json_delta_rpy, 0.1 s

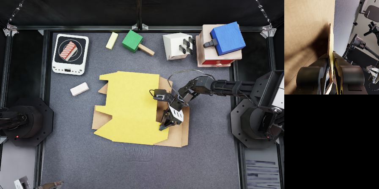R -24 -81 47, -70 55 -46, -53 3 84, 3. L -200 261 193, 32 -61 -72, 89 45 1, 0. Camera -3 -1 857, 14 0 -99, 0 -100 0

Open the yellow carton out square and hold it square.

{"right": {"position": {"x": -6.5, "y": 2.5, "z": 0.0}, "rotation": {"roll": 0.1, "pitch": -0.1, "yaw": 2.9}, "grip": 0.00}, "left": {"position": {"x": 0.0, "y": -0.6, "z": -0.2}}}
